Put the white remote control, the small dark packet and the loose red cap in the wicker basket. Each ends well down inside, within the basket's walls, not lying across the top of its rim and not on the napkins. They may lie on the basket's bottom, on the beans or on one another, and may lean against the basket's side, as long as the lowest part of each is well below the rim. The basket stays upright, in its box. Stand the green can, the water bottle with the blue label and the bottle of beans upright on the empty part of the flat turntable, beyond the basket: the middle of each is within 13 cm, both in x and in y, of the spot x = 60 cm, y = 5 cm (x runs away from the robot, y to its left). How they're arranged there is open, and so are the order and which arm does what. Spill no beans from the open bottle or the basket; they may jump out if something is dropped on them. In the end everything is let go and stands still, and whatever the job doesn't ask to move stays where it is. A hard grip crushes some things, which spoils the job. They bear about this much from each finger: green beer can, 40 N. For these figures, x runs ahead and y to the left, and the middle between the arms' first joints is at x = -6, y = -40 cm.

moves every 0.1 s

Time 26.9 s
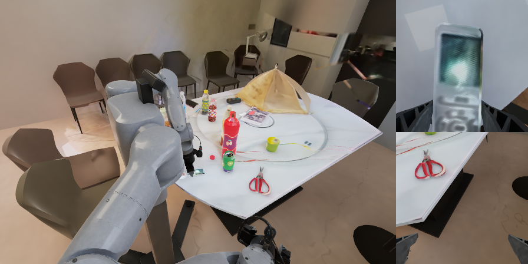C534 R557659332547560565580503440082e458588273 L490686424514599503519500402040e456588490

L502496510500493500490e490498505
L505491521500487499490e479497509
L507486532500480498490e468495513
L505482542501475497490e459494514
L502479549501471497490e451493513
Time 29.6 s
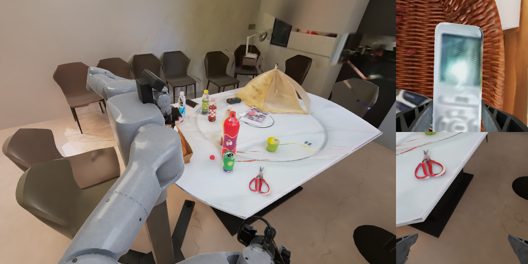C534 R557659332547560565580503440082e458588273 L452674494499599513593496537040e379582479

L455548512499492507490e496500496
L479521504500497503490e498500498
L493505501
L499501501
hold
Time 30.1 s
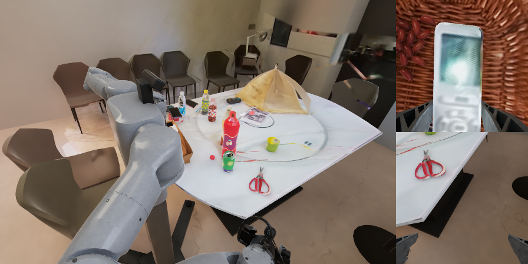C534 R557659332547560565580503440082e458588273 L444683496495599512591500542040e378582478

hold
L499500501500500501518
L499500501500500501518
L501494501500500500512
L501488500
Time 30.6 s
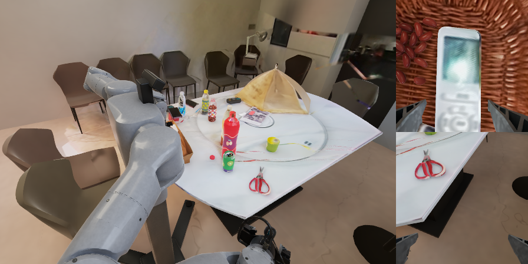C534 R557659332547560565580503440082e458588273 L443682496494599512591501542057e378582478

L501484499
L501484499
L502484500
L502485500
L502485499
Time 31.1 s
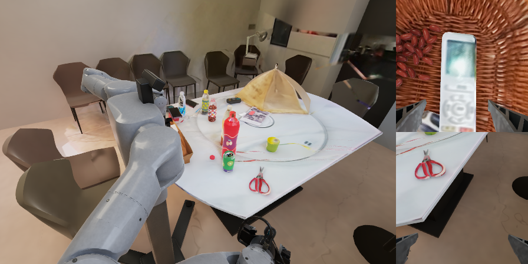C534 R557659332547560565580503440082e458588273 L444674496494599512591500542057e375582475

L501485499
L501491499
L501496500
hold
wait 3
L505499501501504500500e503499503
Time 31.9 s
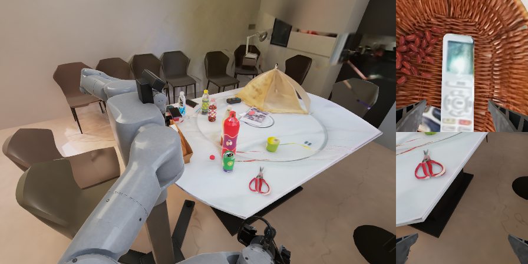C534 R557659332547560565580503440082e458588273 L444671496494599512591500542057e374582474

L517498505504514500500e511498512
L536497507507527501500e524498523
L554497503509539501500e537499532
L570498493510547500500e547502535
L580500477509551500500e555509534
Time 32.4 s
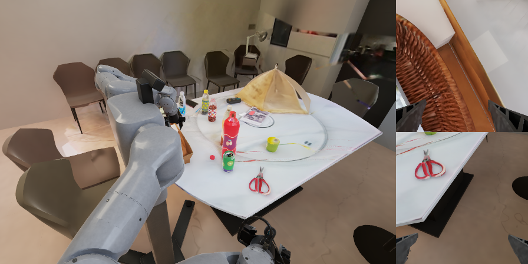C534 R557659332547560565580503440082e458588273 L465669498505596527599498488057e387581485

L584503458507553499500e560516530
L582502445505551498500e561520522
L572501438504546497500e557523515
L559501438503539496500e549523508
L541501447502529497500e537520503
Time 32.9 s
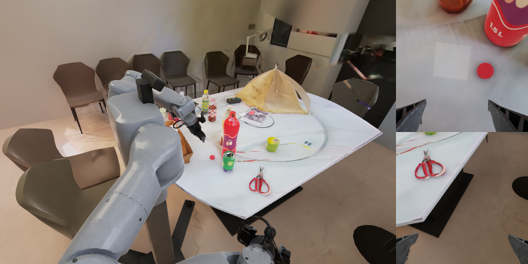C534 R557659332547560565580503440082e458588273 L504669473532592522555501416057e416591495

L524500466500517498500e523513500
L509501485499506499500e509506500
L502501497
hold
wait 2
L503508499499499500500e506502500
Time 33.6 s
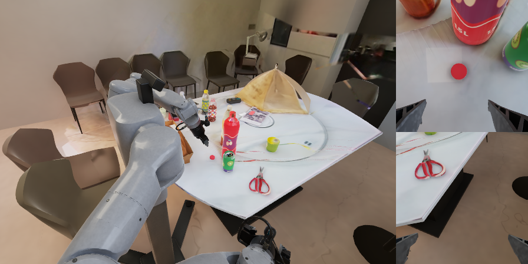C534 R557659332547560565580503440082e458588273 L509668464537591517542500409057e421594495

L510526499497495501500e518505500
L517546501496492502500e533509498
L522558506499491502500e543510496
L522558513502491501500e546508493
L519547516504494500500e540505492
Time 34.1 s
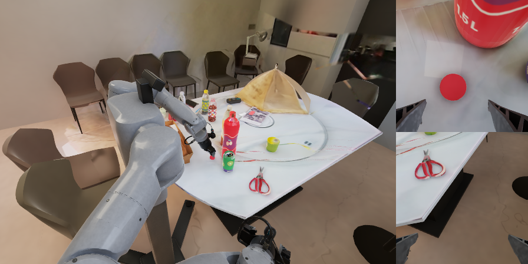C534 R557659332547560565580503440082e458588273 L518691466534592518555497416057e437598494

L513529514505497500500e526503494
L506512507503499500500e512501497
L502502501
hold
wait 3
L500500500500500500494
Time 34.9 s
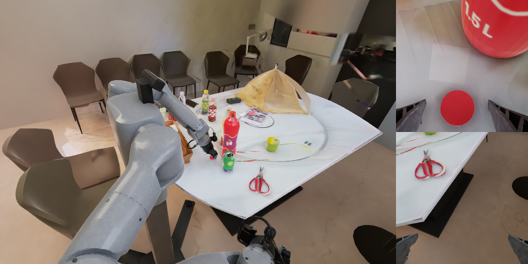C534 R557659332547560565580503440082e458588273 L522698470533591523557500418056e444599492

L500500500500500500494
L500500500500500500488
L500500500500500500488
L500500500500500500488
L500500500500500500488
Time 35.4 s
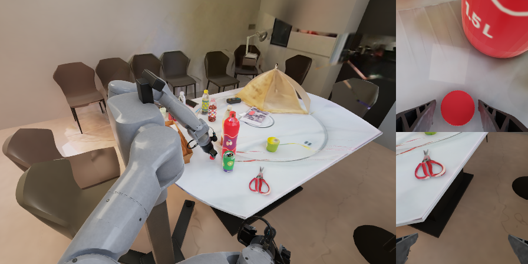C534 R557659332547560565580503440082e458588273 L522698470533591523557500418036e444599492

L500500500500500500488
L500500500500500500488
L500500500500500500488
L500500500500500500494
L500500500500500500494
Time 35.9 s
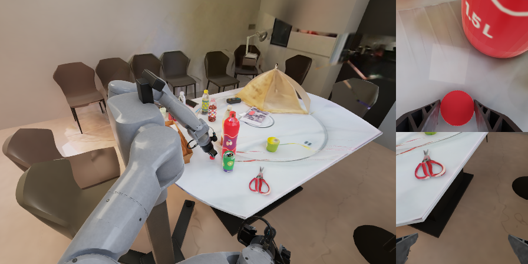C534 R557659332547560565580503440082e458588273 L522698470533591523557500418030e444599492

L500494500500500500494
L500488500500500500504
L500485500
L501490501
L500496501
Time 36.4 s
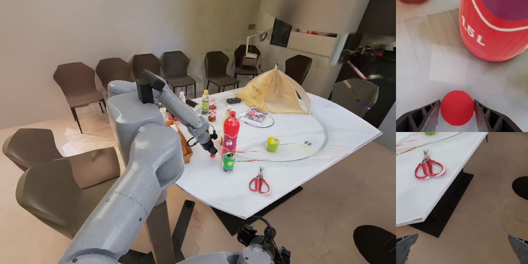C534 R557659332547560565580503440082e458588273 L522694469533591523557500418030e442597493

hold
hold
L500500502e498500501
L498499505499501498500e491499502
L496497510498501496500e482498504
L492496515498501495500e473498505
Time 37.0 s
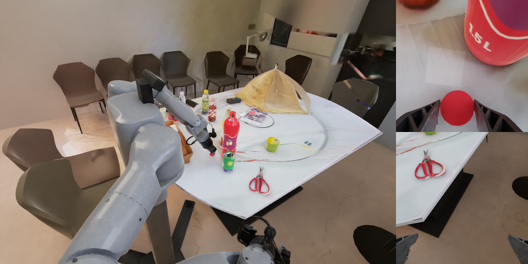C534 R557659332547560565580503440082e458588273 L522692471537591521556497417030e439596494

L489494518498502494500e466497505
L484492520497503493500e458495504
L480489523497503492500e451492502
L474486525498503492500e447489498
L468483524499504492500e443486493
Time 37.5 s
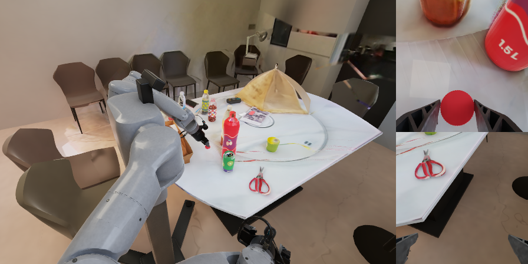C534 R557659332547560565580503440082e458588273 L513686482553584513547484413030e414591494

L462481523500505493500e441482488
L456480521501506495500e441478482
L450478518501506496500e442475476
L445478513502507498500e444471470
L441479508503507501500e449469465
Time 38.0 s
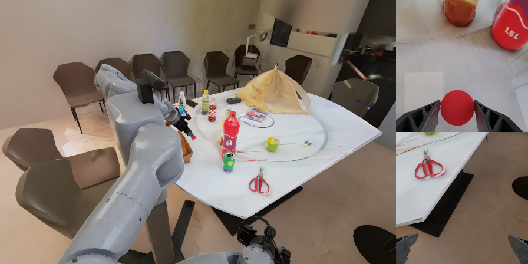C534 R557659332547560565580503440082e458588273 L490674489561579506532482407030e386580484

L440478503503507503500e454468461
L440479499503507505500e460467458
L439482495503507506500e467467456
L441484492502506508500e474467455
L443486490501505510500e480469456
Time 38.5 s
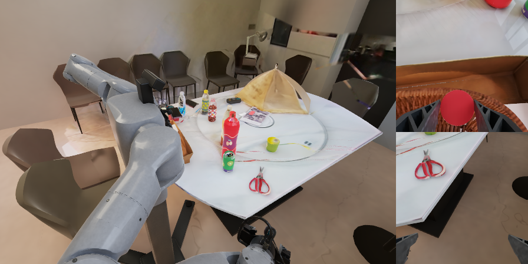C534 R557659332547560565580503440082e458588273 L461664486554584501520488403030e368564463

L448487489501505510500e486472458
L452489488501504510500e490475462
L459490488501503509500e494478466
L467492490500502508500e497482473
L476494493500501506500e499488480
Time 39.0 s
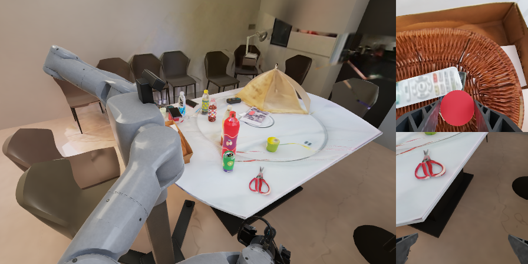C534 R557659332547560565580503440082e458588273 L440659480540591498514492401030e364553447

L485496496500500504500e500493488
L493499498e500496495
L498500499
hold
hold
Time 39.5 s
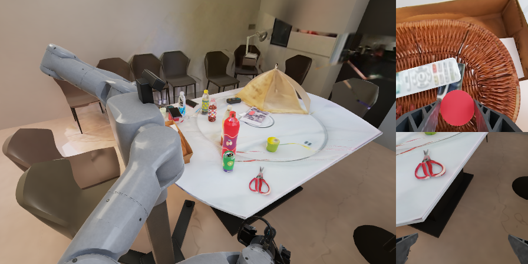C534 R557659332547560565580503440082e458588273 L438658480538592498515492401030e364552445

L498501500
L498501500
hold
L499507504501501500500e502500507
L500524512503502499500e507503525
L500545516504502498500e514508544
L497558511504502499500e519514553
L493556503502501500500e520517548
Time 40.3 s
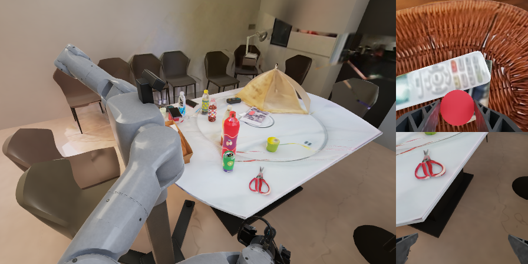C534 R557659332547560565580503440082e458588273 L438676487541591505512500401030e369555459

L494540497e515514532
L496519496e507507514
L499505497
hold
hold
hold
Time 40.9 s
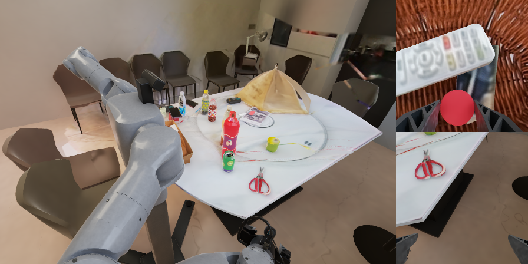C534 R557659332547560565580503440082e458588273 L437683486540591505512500401030e372558466

L500500500501501500540
L500500500501501500540
L499494499500500500540
L498488499500500500520
L497485501500500500508
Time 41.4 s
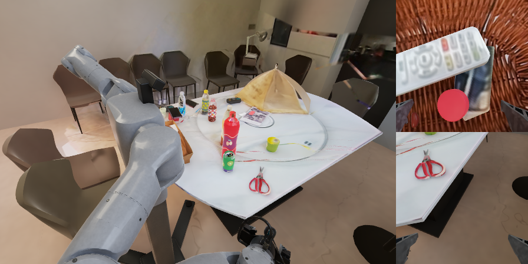C534 R557659332547560565580503440082e458588273 L436681486541591504511500401081e372556465

L497485501
L497485502
L498485501
L497485501
L497485501
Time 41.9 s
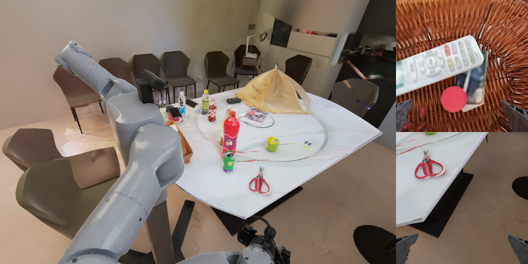C534 R557659332547560565580503440082e458588273 L435673485541591504511499401082e370551458

L497485501
L497485501
L497485501
L498491502
L499497502
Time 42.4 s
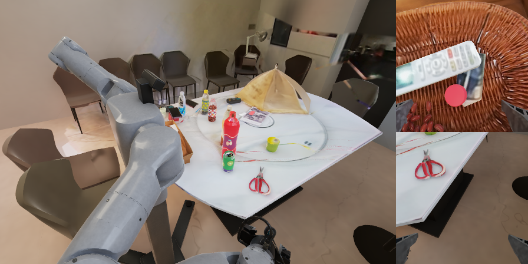C534 R557659332547560565580503440082e458588273 L434667486541591504511500401082e370547453

hold
hold
L502500501e500501501
L511501503501499498500e499505505
L525502505501498494500e499512511
L538503506501497491500e499518518
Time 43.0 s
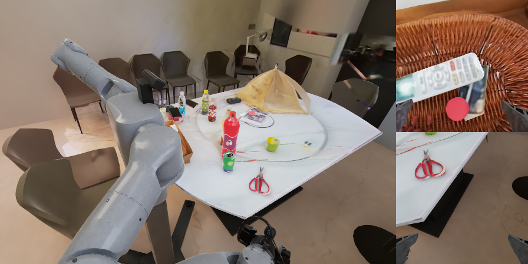C534 R557659332547560565580503440082e458588273 L440668487545589507514500401082e370550457

L548503507501496488500e501524523
L557502507500495487500e503529528
L564501506500494487500e507534532
L570499504499493486500e513537535
L573497500498493486500e519539536
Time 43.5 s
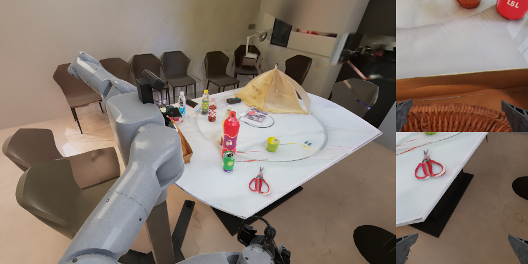C534 R557659332547560565580503440082e458588273 L471669491562577514527495404082e374565471

L574496497497493488500e526539537
L576494491496493489500e533539537
L575491485495493491500e540537535
L571491478495494493500e547534532
L568490472495496496500e553530529
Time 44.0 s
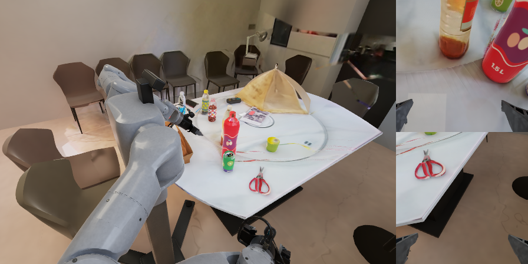C534 R557659332547560565580503440082e458588273 L506666485570569518541483410082e394583488

L561491464494497499500e559525524
L555489461496498501500e563518519
L547488458498499503500e564512514
L539489455499500505500e564507508
L531489454500502506500e563503503
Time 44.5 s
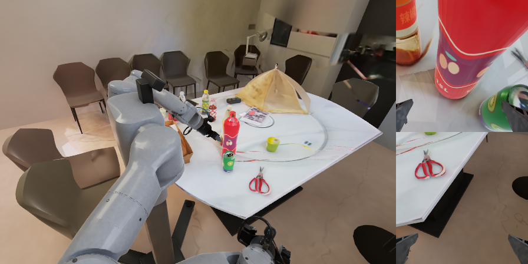C534 R557659332547560565580503440082e458588273 L528663465563576517547481414082e424591496

L523489456502502507500e560498498
L516490459504502508500e556495494
L510490462504504508500e550492491
L505490468504504507500e542491490
L502491475505502506500e535491490
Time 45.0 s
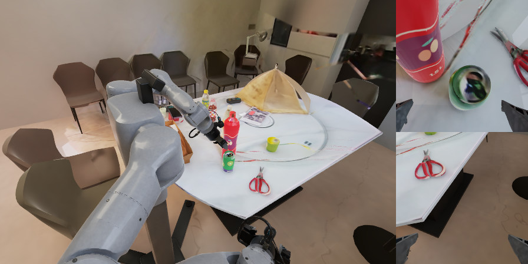C534 R557659332547560565580503440082e458588273 L532659447551584520546494411082e448589493

L501493480505502505500e529492490
L500494486504502504500e521493492
L501496493503501502500e512496495
L502498498e505498498
hold
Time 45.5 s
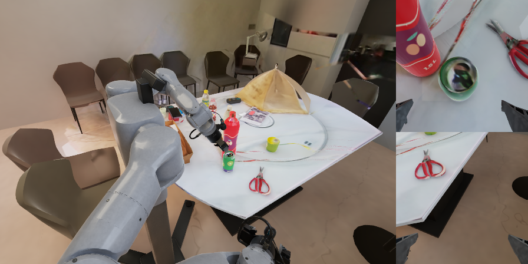C534 R557659332547560565580503440082e458588273 L531658441547585523544500410082e457587489

hold
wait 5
L502507499499498501500e504500498
L506524497497494503500e515499492
L512543499496489504500e528498484
L518552507499486503500e536497478
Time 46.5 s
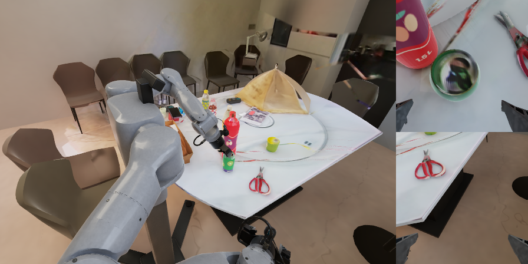C534 R557659332547560565580503440082e458588273 L535670441541588525555498417082e464586485

L523548516503485500500e537497474
L523536521505488497500e531497475
L517520517505493497500e520497483
L507507509503497499500e509499492
L502501501
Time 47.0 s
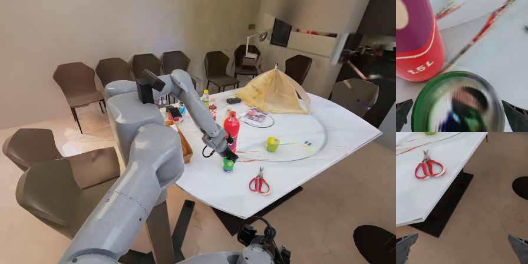C534 R557659332547560565580503440082e458588273 L543682448539585536567500426082e475585477

hold
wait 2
L500500500500500500492
L500500500500500500492
L500500500500500500484
L500500500500500500484
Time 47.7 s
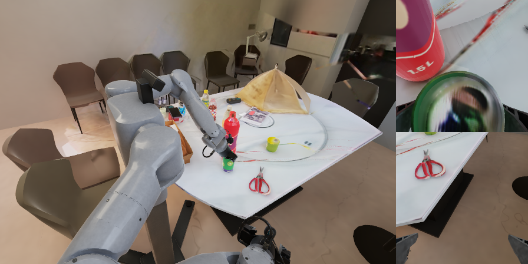C534 R557659332547560565580503440082e458588273 L543682448539585536567500426067e476585477

L501500500500500500484
L500500500500500500484
L500500499500500500484
L500500499500500500492
L500500500500500500492
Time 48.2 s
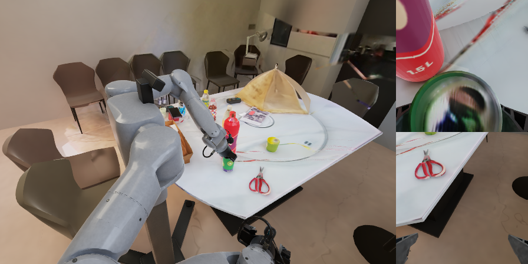C534 R557659332547560565580503440082e458588273 L543682448539585536568500426064e476585477

L500494500500500500492
L500488500
L501484500
L501490500
L501496500
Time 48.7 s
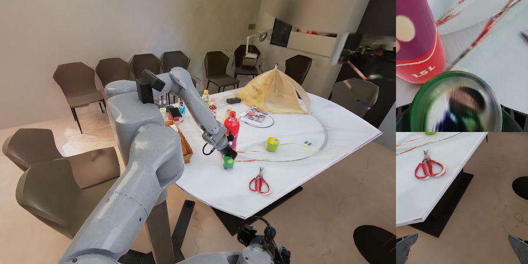C534 R557659332547560565580503440082e458588273 L543678448539585536568500426064e475582477

hold
hold
L509491501e502497498
L531469501501500499490e508488492
L556440500503500498490e516478483
L567417493502501497490e520471476
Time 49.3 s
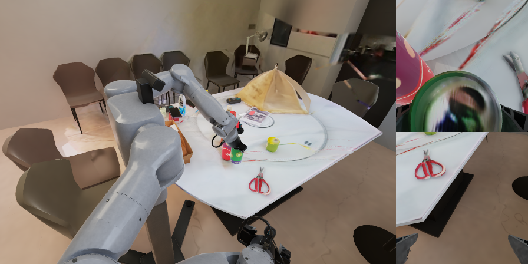C534 R557659332547560565580503440082e458588273 L553667448538585537567503426064e478578474

L563409485500502497490e518469474
L549419482499502497490e514473476
L530446485498502497490e509482483
L512477494e503492493
L503495499
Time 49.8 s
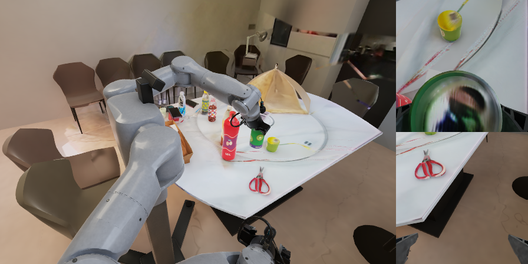C534 R557659332547560565580503440082e458588273 L573635442542584535565499424063e483567465

hold
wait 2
L505499510e499501502
L515498536500499497490e494503510
L523497574501497494490e486507520
L518501610502496495490e479511528
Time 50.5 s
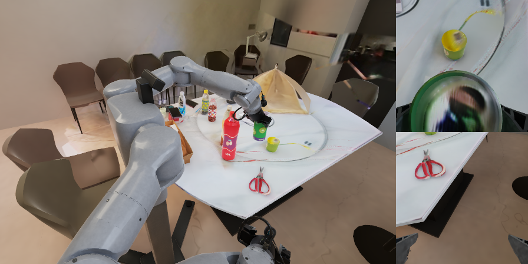C534 R557659332547560565580503440082e458588273 L581633461547581535564496423063e480569470

L503506633501495498490e473513532
L481512643501493501490e469514532
L460517640501492503490e468514530
L446520622499492505490e469512525
L444519594498493506490e475510518
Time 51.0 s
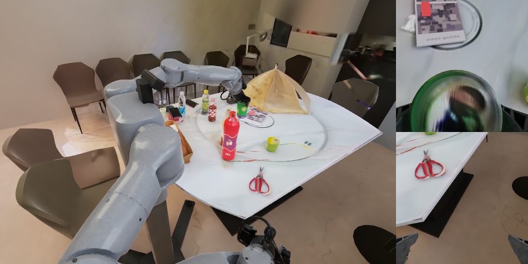C534 R557659332547560565580503440082e458588273 L567639525540583539570499429063e466574484

L460513557499495504490e484506511
L482507522500497502490e493503504
L496503504
L500502500
hold
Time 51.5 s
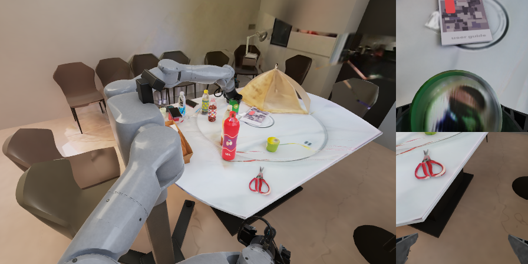C534 R557659332547560565580503440082e458588273 L560641535537584540573501431063e462576487

hold
hold
L488527508499499500490e491512506
L456580525498498500490e472534515
L422621534498498502490e453549520
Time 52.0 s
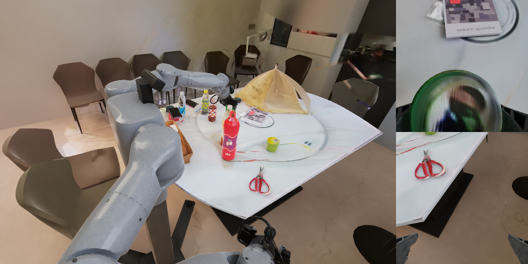C534 R557659332547560565580503440082e458588273 L556653539539583540573499431063e458581489

L439583521498498503490e467532512
L457551508498499503490e478518506
L486519502e489507502
L487513502
hold
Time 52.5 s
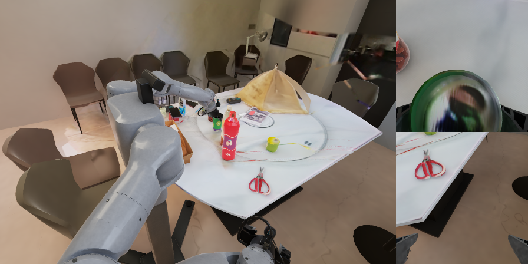C534 R557659332547560565580503440082e458588273 L536680546535585539574500432063e448592493

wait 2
L500501500
L500502501
L500504500
L499505500
L499505500
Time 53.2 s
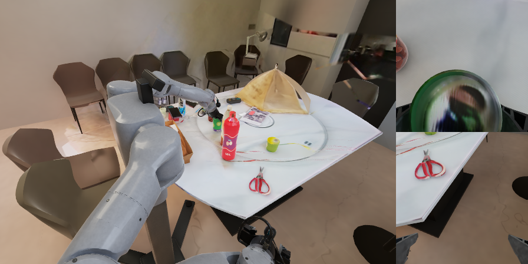C534 R557659332547560565580503440082e458588273 L536681545536585539574500432063e448592493

L499504501
L499504501
L500504500
L500503500
hold
